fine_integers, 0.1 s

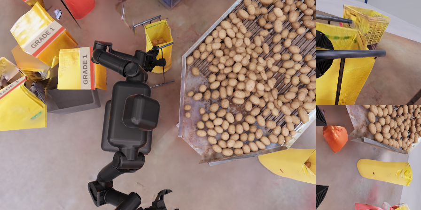R 269 -431 220, 76 33 -57, 41 -91 2, 94. L 87 559 -31, 27 84 -47, 24 -54 -81, 14. Camera 145 -132 1537, -1 17 -99, 100 7 0
26937,-43127,21983,-25733,-5696,-13628,9440,8696,55871,-3086,-20915,-965,-4416,1430

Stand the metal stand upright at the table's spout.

26937,-43127,21983,-25733,-5696,-13628,9376,9320,56380,-1980,-20606,-987,-4614,0
